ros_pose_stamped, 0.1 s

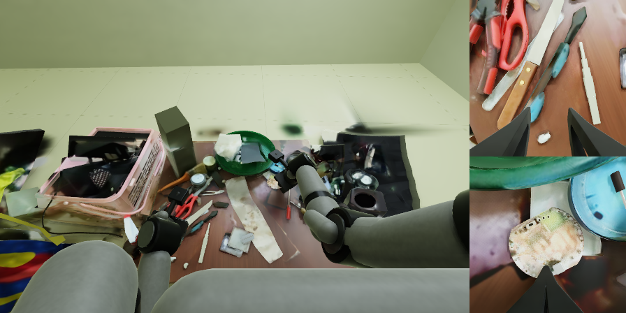R 593 -112 16, 31 23 -92, 59 -81 0, 0. L 373 223 95, 40 -16 -90, -37 -93 0, 33. Base. Camera 64 58 726, 69 0 -72, 0 -100 0
right_pose: {position: {x: 0.5934, y: -0.1125, z: 0.0158}, orientation: {x: -0.932, y: -0.304, z: -0.187, w: 0.063}}
right_gripper: {position: 0.0000}
left_pose: {position: {x: 0.3732, y: 0.2226, z: 0.0949}, orientation: {x: 0.958, y: -0.185, z: 0.218, w: 0.041}}
left_gripper: {position: 0.0334}
base: {forward: 0.0000, left: 0.0000, turn_left: 0.000}

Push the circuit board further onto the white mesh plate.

right_pose: {position: {x: 0.5947, y: -0.1113, z: 0.0158}, orientation: {x: -0.932, y: -0.304, z: -0.187, w: 0.064}}
left_pose: {position: {x: 0.3732, y: 0.2226, z: 0.0949}, orientation: {x: 0.958, y: -0.185, z: 0.217, w: 0.041}}
left_gripper: {position: 0.0345}
